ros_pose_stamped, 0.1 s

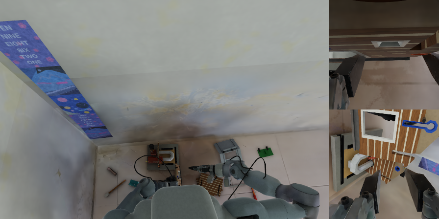R 269 -139 202, 22 86 -46, -23 50 83, 32. L 186 -63 103, 8 -68 -73, -100 -2 -9, 68. Camera 64 36 1572, 41 -3 -91, -8 -100 -1
right_pose: {position: {x: 0.2694, y: -0.1395, z: 0.2017}, orientation: {x: -0.046, y: 0.854, z: 0.496, w: 0.153}}
right_gripper: {position: 0.0322}
left_pose: {position: {x: 0.1862, y: -0.0625, z: 0.1029}, orientation: {x: 0.651, y: -0.663, z: 0.290, w: 0.227}}
left_gripper: {position: 0.0685}

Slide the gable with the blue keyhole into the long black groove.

right_gripper: {position: 0.0326}
left_pose: {position: {x: 0.1783, y: -0.0560, z: 0.0795}, orientation: {x: 0.657, y: -0.681, z: 0.248, w: 0.210}}
left_gripper: {position: 0.0270}
